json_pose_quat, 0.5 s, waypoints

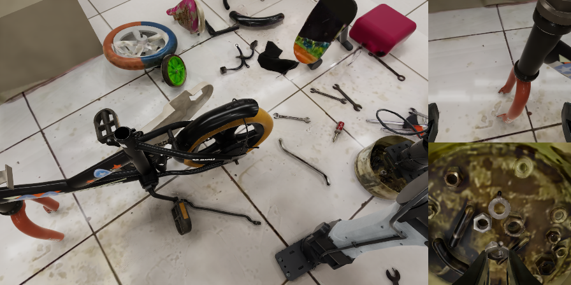R 75 -539 38, -4 -14 -99, -98 17 1, 17. L 276 389 304, 84 0 -54, 0 -100 0, 98. Camera 112 17 702, 37 -19 -91, -45 -89 0
{"right": {"position": [0.075, -0.539, 0.038], "rotation": [0.062, 0.642, -0.763, 0.042], "gripper": 0.017}, "left": {"position": [0.276, 0.389, 0.304], "rotation": [0.001, 0.879, 0.002, 0.477], "gripper": 0.098}}

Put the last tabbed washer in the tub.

{"right": {"position": [0.075, -0.544, 0.035], "rotation": [0.064, 0.641, -0.763, 0.052], "gripper": 0.012}}
